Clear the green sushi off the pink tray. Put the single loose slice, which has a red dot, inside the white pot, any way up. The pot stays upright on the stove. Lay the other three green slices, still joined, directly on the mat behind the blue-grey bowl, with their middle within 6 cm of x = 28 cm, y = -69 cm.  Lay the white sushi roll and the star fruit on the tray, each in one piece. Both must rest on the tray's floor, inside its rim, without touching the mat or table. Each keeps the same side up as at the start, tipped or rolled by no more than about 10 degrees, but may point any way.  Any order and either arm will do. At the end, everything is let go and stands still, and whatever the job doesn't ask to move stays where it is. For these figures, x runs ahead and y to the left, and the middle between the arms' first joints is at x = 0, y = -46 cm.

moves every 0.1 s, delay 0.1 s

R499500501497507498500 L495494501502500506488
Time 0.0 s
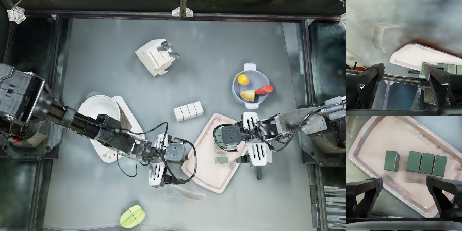C573 R550751301461592492510495401064 L513755284572566479516514598063

R498500502495514495500 L491486502504500512488
R496499503494519494500 L489481502505499515494
R491496502494519495500 L490477503505499515500
R490495502494519496500 L488481503507500515500
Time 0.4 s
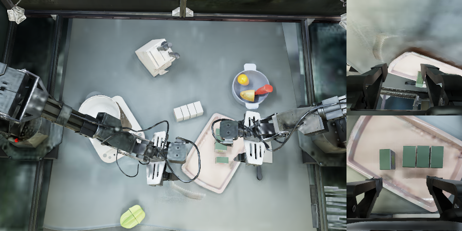C573 R551753302467594493492490401064 L508756286559579483512512599052

R490495502494520496500 L488484502506500515500
R490495503494520496500 L487486501506500515500
R490495503494519496500 L488485501506500515500
R491495503495520496500 L488487502506499515500
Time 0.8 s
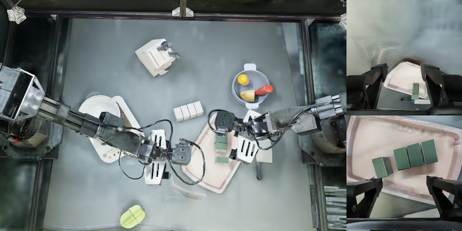C573 R550753303472596495466485407064 L501754288540591491509506599052

R490494502495520496500 L489489502506499515500
R490494501495519496500 L494492500504500509500
R490494503496520496500 L500494498502500503500
R491495503496521496500 L504494498
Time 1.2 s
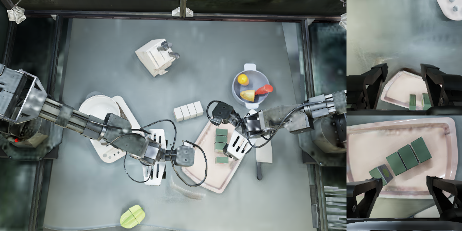C573 R549753304478597496443483420064 L496752290524597498507501600052

R491495503496520496500 L506494497
R491495502497520496500 L506494496
R490495503497520496500 L506494497
R490495503497520496500 L505494497
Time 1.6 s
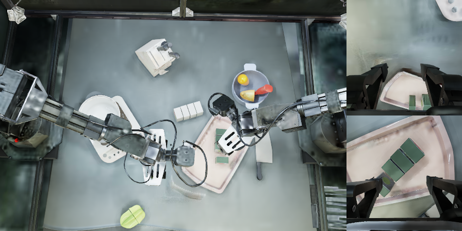C573 R547753305484599497422485439064 L496753290524597498507500600052

R490495503498520497500 L505493497
R491495503498520497500 L505494497
R491495503498520496500 L505494497
R490494503499520496500 L506494497
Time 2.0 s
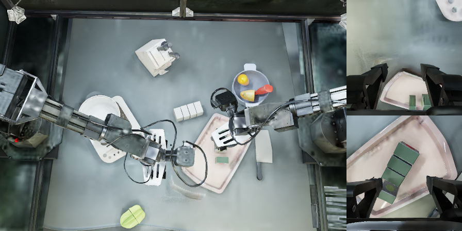C573 R546753306490599498408490461064 L496752290524597498507500600052

R491495503499521496500 L506494498
R491495503499520496500 L505494497
R492496504500520496500 L505494497
R492497503500520496500 L505494497
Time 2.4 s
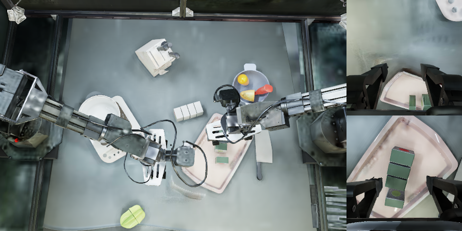C573 R544753308497600498401496487064 L496752290524597498507500600052

R492498502501520496500 L505494498
R493497502501513498500 L506494497
R494495501500505500500 L505494498
R494495500 L505494497
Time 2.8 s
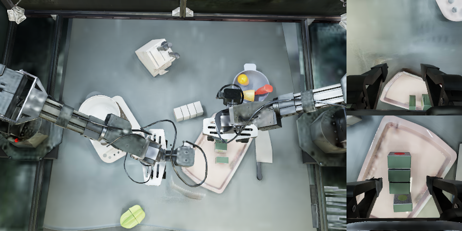C573 R543754308502600500400502507064 L496752290524597498507500600052

R494494500 L505494497
R495495499 L505494498
R495494499 L505494497
R495494499 L505494497
R495494500 L506493498
R495494499 L506494498
R495494499 L505494497
R496495500 L505494497
R496495499 L505494498
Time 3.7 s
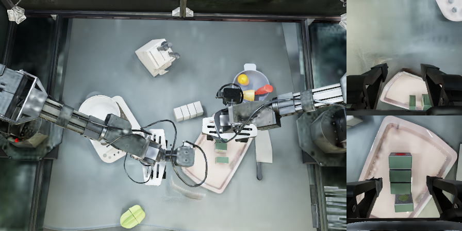C573 R543754309502600499400502508064 L496752290524597498507500600052

R496495499 L505494498
R495495499 L505494497
R495495499 L505494497
R496496500 L505494497
R496496500 L504495498
R497496499 L503496499
R497496500 L502497500
R497496499 L502498501
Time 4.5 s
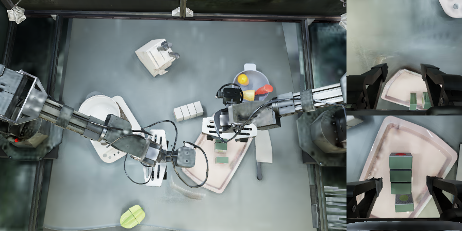C573 R543753309502600499400502508064 L497752289525597498508500600052

R496495499 L502498500
R497496499 L501498500
R496495500
R496495499 L501498500
R497496499 L502497500
R496504500
R496512502 L501497500
R497521503 L501498500
R500526502 L501497500
R501523500 L501498500
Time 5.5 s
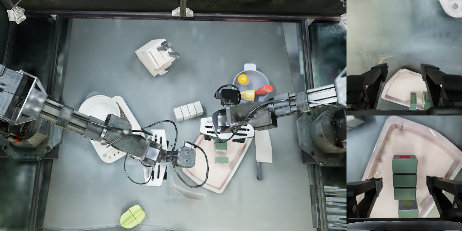C573 R541758309500600499400500508064 L497752289525597498508500600052

R502517500 L502498500
R502509500500499500460 L501498500
R502504500500499500460 L501498500
R503502500500499500474
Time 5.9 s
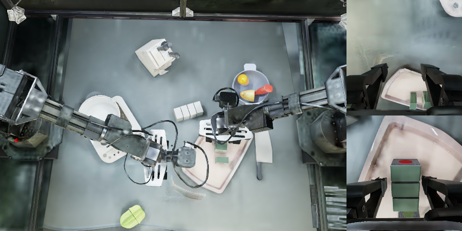C573 R541763309500600499400500508043 L497751289525597498508500600052

R502501500500500500488
R503501500500500500488
R503501500500500500488
R503489500
R503476502
R504464506500497500490 L508500502
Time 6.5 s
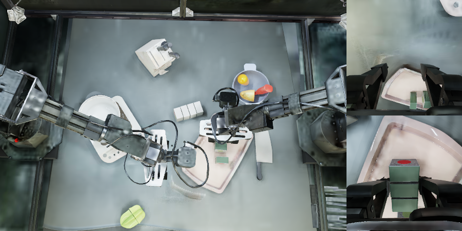C573 R542763310501600499400501508036 L497751289525597498508500600052

R501457511500494502490 L517499503
R499454514500493503490 L521502505
R501459521500491503490 L528503508
R503464527500489503490 L533503510
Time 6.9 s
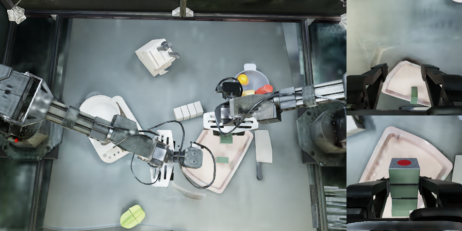C573 R544751314503600499400503500036 L503750289526596498508500600052

R505468532500489502490 L536503511
R503476523501493502490 L525503509
R504481525501492503490 L525503508
R505483530501489503490 L529502508
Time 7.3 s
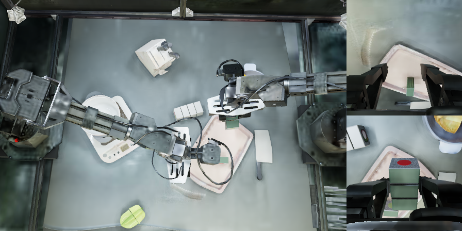C573 R547743323503600499401503488036 L514751291526597498508500600052

R507484539501489503490 L534501510
R505487528500493502490 L525501509
R505489529500493502490 L519503507
R505490532501490503490 L516504506
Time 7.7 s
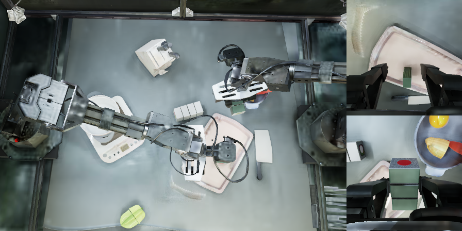C573 R551741334504600498403503476036 L523751293526597498508500600052

R507491539501489503490 L517504505500499499500
R504491530501492503490 L513503505
R504492530501492503490 L507501506
R505492533501490502490 L503500505
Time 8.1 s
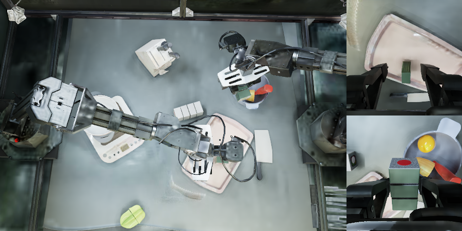C573 R555740345503600498407502464036 L528752293526596498507500600052

R507494540501489502490 L502500504
R505495530501493502490 L502501504
R504496530501493502490 L501501505
R504496533501490502490 L501501505
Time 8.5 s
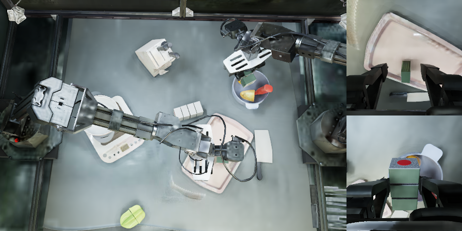C573 R558739356502600498412501453036 L528752293526596498507500600052

R507496540501489501490 L501500504
R505495530501493501490 L501501505
R505498530501492501490 L501500504
R505500534501489502490 L501500504
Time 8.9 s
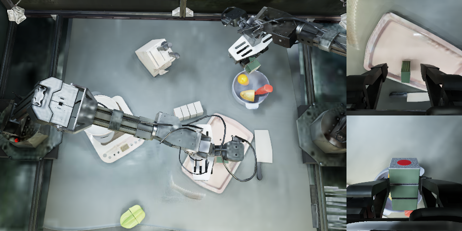C573 R562740367503600498418501442036 L528752293526596498507500600052

R507501541502489502490 L501500505
R504499531502493502490 L501501504
R502507527502492502490 L501501504
R502516527502489501490 L501501504
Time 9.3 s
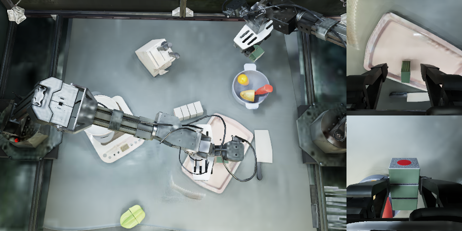C573 R565742378503600498426500432036 L528752293526596498507500600052

R504521531502488501490 L501501504
R503513524502493502490 L501500505
R500517517502493502490 L501501503
R498521513502492502490 L501500503
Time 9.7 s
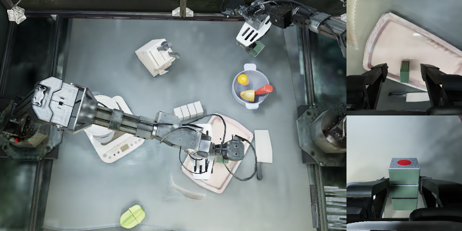C573 R568749386503600498435500424036 L529752294526596498507500600052

R498523510501492502490
R500521507501493501490
R501516504500495501490 L500501502
R499512501 L501500502
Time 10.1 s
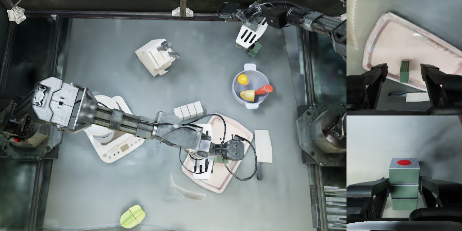C573 R568757390502600499443500418036 L529752294526596498507500600052

R500511500
R500509500
R499507499
R500506499
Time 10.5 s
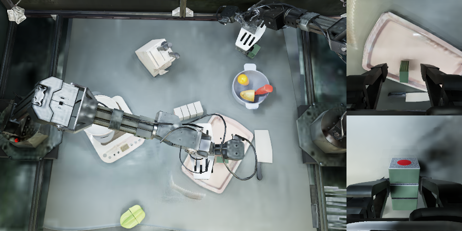C573 R568762390502600499445500417036 L529752294526596498507500600052

R499506499
R499506499
R500505499
R500503499
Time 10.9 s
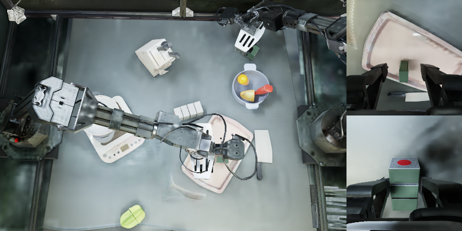C573 R568764390501600499445500417036 L529752294526596498507500600052

R500501498
R501501499
R501502498
R500502498
R501502498
R501502498
R501502497
R500501498
R501502498
R500502498 L507500499
R500502498 L513501499
R501502498 L520506497
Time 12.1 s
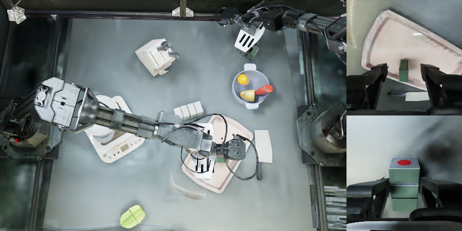C573 R568764390501600499445500417036 L530752294527596498507500600052

R501502498 L525509497
R500502498 L524516499
R500502498 L520521499
R501502497 L513522499
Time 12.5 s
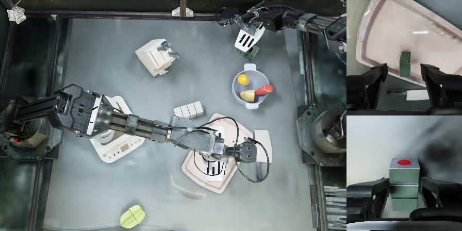C573 R568764390501600499445500417036 L538757293526596498507500600052

R501501499 L508520499
R501501499 L505514499
R500502498 L503510501
R501501499 L502504500500500499460
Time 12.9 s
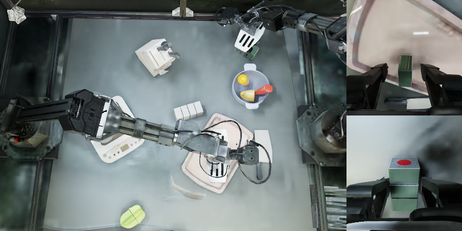C573 R568764390501600499445500417036 L541764293526597498507500600052

R500501498 L502500500500500499460
R501502498 L500499500500499500470
R501501499 L500499500500499499488
R501502498 L500499500500499500489
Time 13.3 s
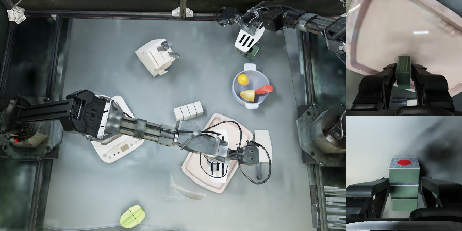C573 R568764390501600499445500417036 L541765293526596498507500600019

R501501499 L500499500500500500489
R500502498
R500501498500500500528
R500501498500500500528
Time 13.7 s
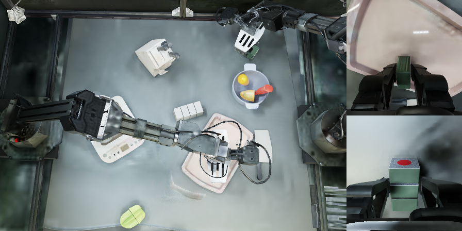C573 R568764390501600499445500417040 L541765293527596498507500600019

R501500499500500500519
hold
hold
hold
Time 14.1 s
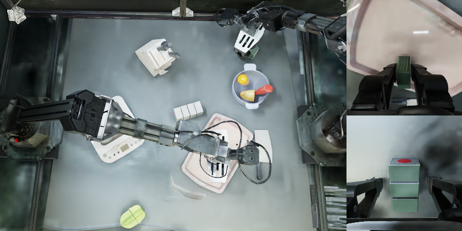C573 R568765390501600499445500417062 L541765293527596498507500600019

hold
R500487499 L499488500
R499474500 L499477500
R493458494502496502500 L495459501499497499490
R486447490503492504500 L493440502499495498490
R476456482503488505500 L486439505499494497490
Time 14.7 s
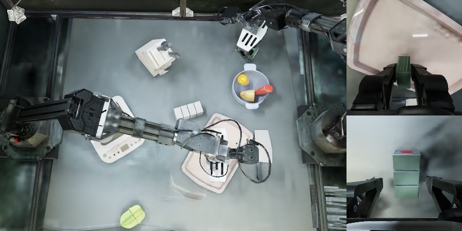C573 R569758388502600497446499416062 L539760293524597499505500600019

R470469475502486506500 L480447507500495497490
R469479471502486505500 L474457509500495498490
R469485469502486505500 L469466511500495499490
R471490468501486505500 L465472513500495499490
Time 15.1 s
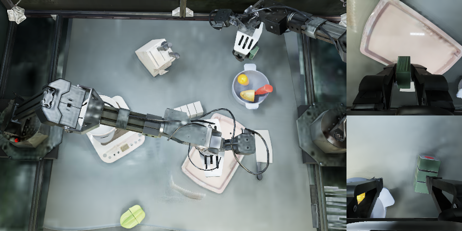C573 R560749380498600499459499409062 L532744295526597500499500600019

R471494466501486505500 L463476514500495498490
R471495466501486505500 L461481515500495498490
R471495466501486505500 L460487514500495499490
R471495465501486505500 L459490515500495500490
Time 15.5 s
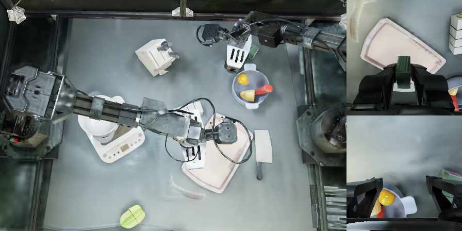C573 R551749370494600499475498403062 L520737300526596502493500600019

R480494477501490504500 L473494510
R480495476501490504500 L473496510500497499490
R478495474501489505500 L467499511500496499490
R473495467501486505500 L461499514500495499490
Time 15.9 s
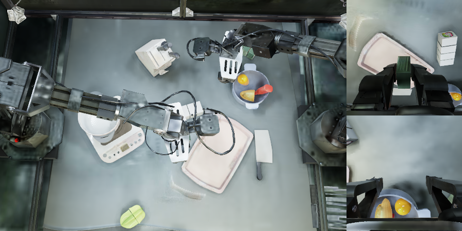C573 R544749362491600499488498401062 L509735304526596503489500599019

R481495475500490504500 L473500511500497500490
R480496476500491503500 L472501510500497500490
R477497474500490504500 L466502512500496501490
R470496467501487505500 L460502515501495501490
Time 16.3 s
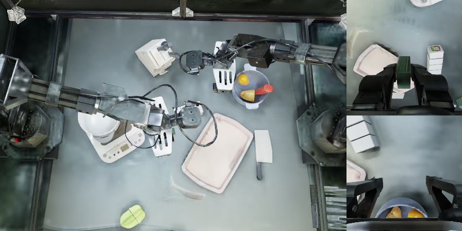C573 R538749354488599498500497400062 L499734307527596503484501599019

R477497476501490504500 L472503511501497500490
R478498478500491504500 L472503510500497500490
R476499478500490504500 L466504512500496501490
R471500471500488505500 L459504515500495501490
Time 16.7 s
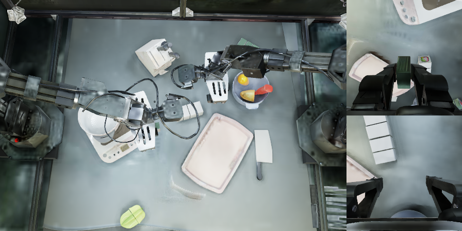C573 R531749346485599496512498401062 L488733311527596505480501598019

R478499477500491504500 L472505510500497501490
R483501484500493503500 L472505510501497501490
R485502488500494503500 L466506511500496502490
R484504487501494503500 L460505514500495502490
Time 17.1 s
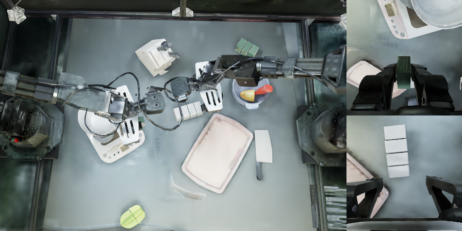C573 R526751339484598495523499403062 L478733315528596506476501597019

R486501488500495503500 L472506510500496502490
R490498492500497503500 L470508509500496502490
R492496496 L464509510500496502490
R493496498 L458509514500495503490
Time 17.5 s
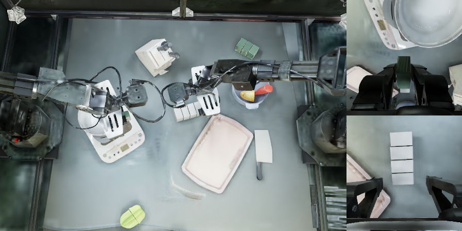C573 R524752337482598494527499404062 L467732319528596507472502596019

R494497497 L471509510501497503490
R494497497 L474518508500497503490
R494497497 L471528508500497503490
R495497497 L469532510500496503490
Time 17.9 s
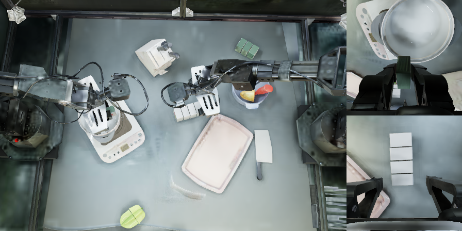C573 R524752337482598494527499404062 L457734322528596508467502595019

R495496497 L476536508500496503490
R495497497 L484537505500496503490
R494496497 L488535503500497503490
R495497496 L490532502500498503490
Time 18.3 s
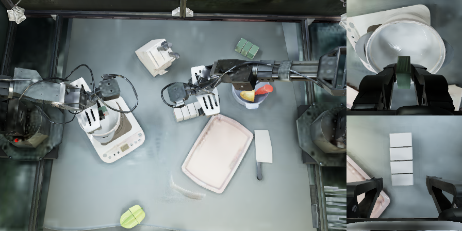C573 R524752337482598494527499404062 L451743325528595509463502593019

R495497497 L491526502500498503490
R495497496 L492523501500499504490
R495497497 L493521500500499504490
R495496497 L493520500501500504490
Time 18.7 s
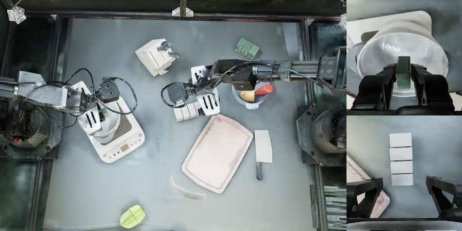C573 R523752337482598494527499404062 L450749325528595510461502592019

R495496497 L494518500500500504490
R495496497 L493517500500500504490
R495496496 L493517499500500504490
R495496497 L493517500500501504490
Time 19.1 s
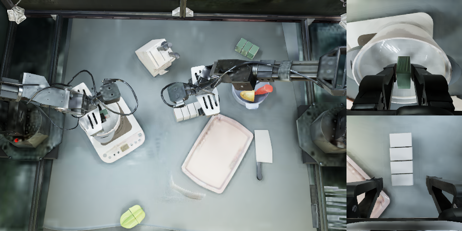C573 R523752337482598494527499404062 L450752326528595510460502592019

R495497497 L492515500500501504490
R495497497 L492512499500500504490
R494496497 L492510499500500504490
R495497497 L492510499500500504490
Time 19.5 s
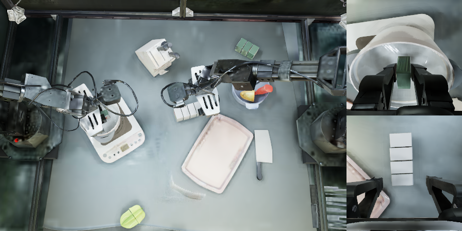C573 R523752337482598494527499404062 L450754326528595510460502592019

R495497497 L492510499500501504490
R495497497 L492510500500501504490
R495497497 L493510499500501504490
R495496497 L493509499500500504490
R494496497 L492510500500500504490
R495496497 L492509500500500504490
R495496497 L492509500500500504490
R495496497 L493509499500501504490
R495497497 L492510499500501504490
R495497497 L492509499500500504490
R495497497 L493509499500500504490
R495497497 L493509500500500504490
R495496497 L493509500500500504490
R496497497 L493509499500501504490
R495496497 L493508499500501504490
R495497497 L493509499500500504490
R495497497 L493509499500500504490
R495496497 L493509499500501504490
R495497497 L493509499500501504490
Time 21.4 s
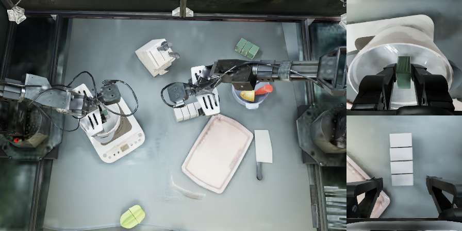C573 R523752337482598494527499404062 L450754326528595511460502592019

R495497497 L493509499500501504490
R495497498 L493509499500501504490
R496497497 L493508499500501504490
R489500494 L493508499500501504514
R483501490 L493509499500501504514
R481511489 L494508499500501503511
R481519490 L494509499500501503500
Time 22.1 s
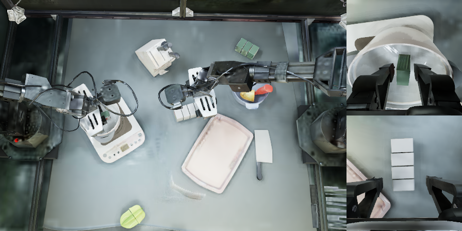C573 R521754336482598494527499404062 L450754326528595511460502592031

R486522495 L494494499500501503500
R489521496 L492481499500501504500
R492513497 L495469495500500503500
R495508497 L499465492
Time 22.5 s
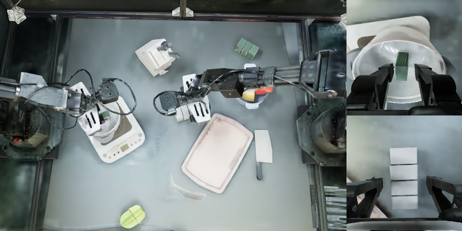C573 R518762335482598494528500404062 L448750326527596511460501592032

R496506497 L501464489499500503500
R497504496 L501479492499500503500
R499502497500499500462 L503488482500499503500
R499501497500500500462 L506492470500498503500
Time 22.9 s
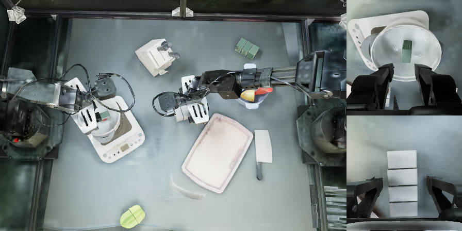C573 R517764335481598495527500404056 L449738323526596510458501591032

R499500497500500500476 L508492461500499503500
R499499497500499501488 L506497473
R498499497500499501488 L506502473501500503530
R498499497500500501488 L507504469501498503530
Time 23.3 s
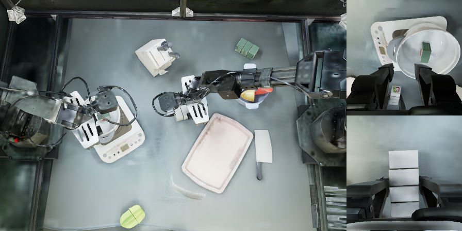C573 R516764335481598495527500404038 L451734312525596510456502590038

R499500497 L509504460501500503518
R500500496 L506505470501501503500
R500500496 L506505471501500502500
R500500496 L508505468502498503500
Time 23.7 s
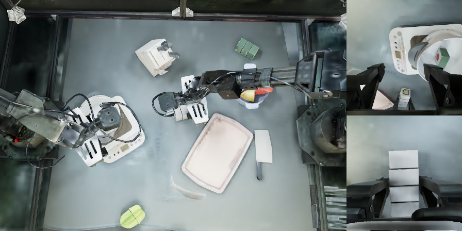C573 R516764335480598495527500404038 L453734301524597510454503589062

R501500497 L509505460502499503500
R500500497 L506505470502500502500
R501493496 L506505471502500502500
R501485495 L507505467501499502500
